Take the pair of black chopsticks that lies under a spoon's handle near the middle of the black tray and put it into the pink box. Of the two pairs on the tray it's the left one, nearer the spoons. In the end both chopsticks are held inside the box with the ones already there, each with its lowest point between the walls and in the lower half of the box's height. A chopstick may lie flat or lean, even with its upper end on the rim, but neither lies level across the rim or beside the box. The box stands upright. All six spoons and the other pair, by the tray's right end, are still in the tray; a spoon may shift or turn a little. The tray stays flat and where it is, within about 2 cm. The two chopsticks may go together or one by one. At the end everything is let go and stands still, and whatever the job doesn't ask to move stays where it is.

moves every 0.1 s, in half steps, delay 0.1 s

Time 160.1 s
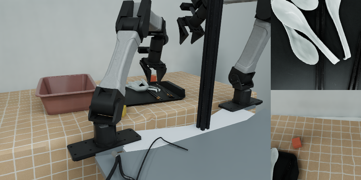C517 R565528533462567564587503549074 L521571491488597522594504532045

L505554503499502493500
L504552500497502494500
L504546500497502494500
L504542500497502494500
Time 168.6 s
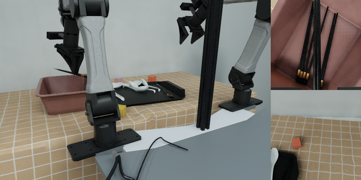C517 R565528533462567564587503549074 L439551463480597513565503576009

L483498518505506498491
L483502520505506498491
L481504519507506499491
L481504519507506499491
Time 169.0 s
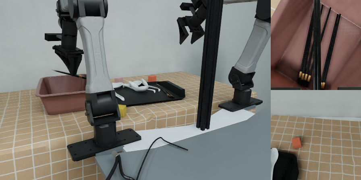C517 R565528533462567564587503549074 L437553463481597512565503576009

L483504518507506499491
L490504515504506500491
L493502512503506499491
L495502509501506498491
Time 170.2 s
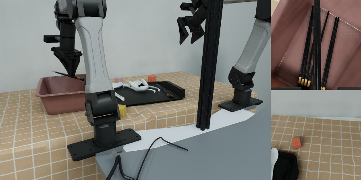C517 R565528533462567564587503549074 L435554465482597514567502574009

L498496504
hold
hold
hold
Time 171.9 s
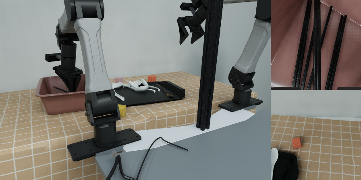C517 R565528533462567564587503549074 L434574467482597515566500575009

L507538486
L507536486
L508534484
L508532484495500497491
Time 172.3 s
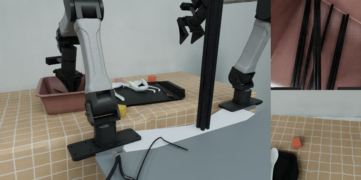C517 R565528533462567564587503549074 L434577467482597515566500575009

L508526484495500497523
L508522484495500497523
L509520482495500497522
L510518481493500496500
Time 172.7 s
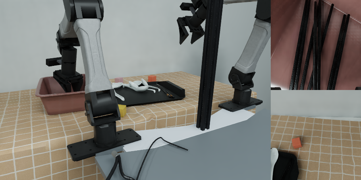C517 R565528533462567564587503549074 L433579467482597516566500575031

L509516482493500496500
L506508489
L504504493
L503502495
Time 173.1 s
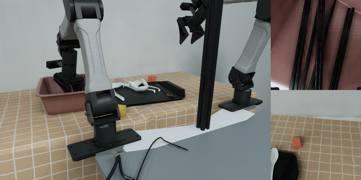C517 R565528533462567564587503549074 L434581466483598514567501575032

L502500496
L502500496
L502500496
L502500496
L502500496
L502500496
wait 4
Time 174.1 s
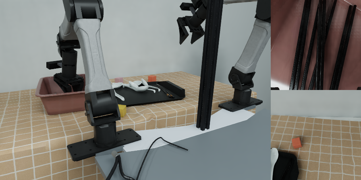C517 R565528533462567564587503549074 L435581465484598513567501575032

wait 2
L504470497504500502500
L507440495504500505500
L512402490510500507500
L513364493514500512500
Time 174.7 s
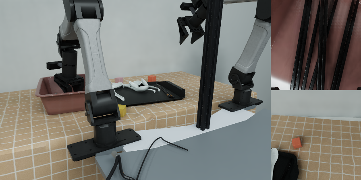C517 R565528533462567564587503549074 L436580463485598511567502575032

L509340500518500517500
L510332503520500517500
L513350500517500516500
L515368490510498515500
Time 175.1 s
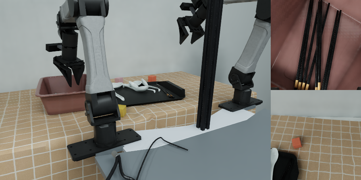C517 R565528533462567564587503549074 L437563463482597517567500574032

L509408487505496512500
L504440488503496511500
L501462489503494508500
L499468497504496509500
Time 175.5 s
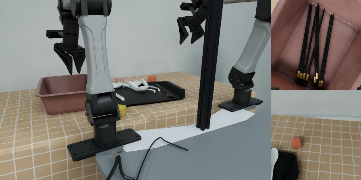C517 R565528533462567564587503549074 L439551462480596519568500573032

L496466503508496511500
L494466506510496512500
L494466506511496510500
L494472506508498506500
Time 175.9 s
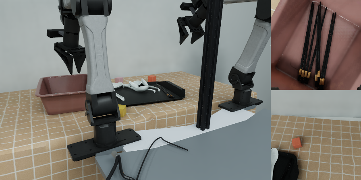C517 R565528533462567564587503549074 L439549461478596519567501574032

L495484504504498505500
hold
L501506498
L503506499
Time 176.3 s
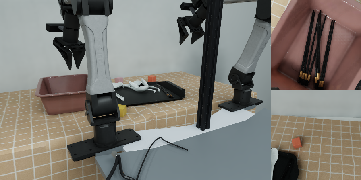C517 R565528533462567564587503549074 L438546462475594522566500575032

L503506499
L503506499
L503506499
L501506498
L501506498
L501506498
L501506498
L501506498
L501506498
L501506498
L501506498
L501506498
L501506498
L501506498
L501504498
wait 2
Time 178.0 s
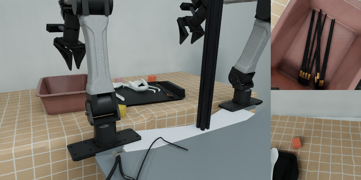C517 R565528533462567564587503549074 L439546461475594521566501575032

done
